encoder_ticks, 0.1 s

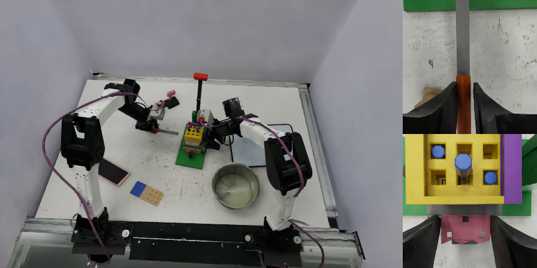R joints 20 110 73 -22 -40 -48, 373 -66 68, 14 74 -65, 99 -16 2, 54. L joints -8 122 100 -66 44 92, 407 153 87, -6 -69 -72, -98 16 -8, 16. Camera -152 -48 935, 54 1 -84, 3 -100 1
2280,3295,2876,1797,1597,1499,54,1953,3439,3186,1301,2546,3093,16

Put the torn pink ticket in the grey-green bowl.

2237,3270,2863,1721,1593,1437,14,1953,3439,3186,1301,2546,3093,0
